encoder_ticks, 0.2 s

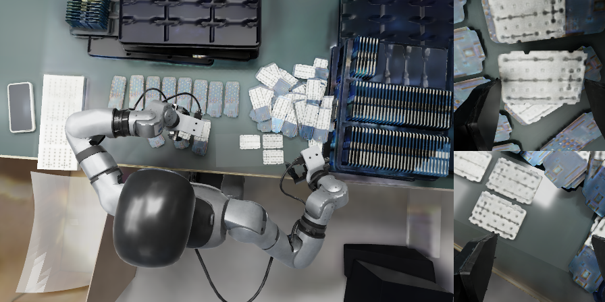R joints 30 -47 -48 -30 14 50 72, 152 -314 76, 48 29 -83, 49 -87 -2, 78. L joints -95 54 -85 -30 -43 65 -43, 220 61 53, -4 -17 -98, -98 21 0, 68. Camera 120 -86 810, 5 0 -100, 9 -100 0
2386,1510,1501,1712,2204,2622,2867,78,969,2667,1086,1703,1556,2786,1560,68

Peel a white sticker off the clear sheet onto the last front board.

2386,1507,1494,1703,2205,2627,2868,79,1048,2761,1207,1691,1413,2917,1689,58
